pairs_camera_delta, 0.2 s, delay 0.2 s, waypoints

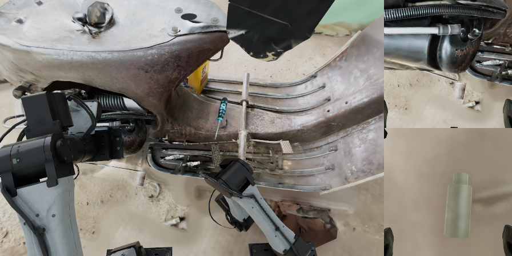R 202 319 990, 18 -6 98, 94 30 -16, 95. L -229 36 549, -3 -3 100, 100 -6 2, 98. Camera 1068, -1 -48 -88

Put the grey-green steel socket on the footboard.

R: position x=+8 y=+6 z=-6 rotation rx=-1.4 ry=+0.7 rz=-1.0 grip=+1 | L: position x=+0 y=+0 z=+0 rotation rx=+0.1 ry=+0.0 rz=+0.0
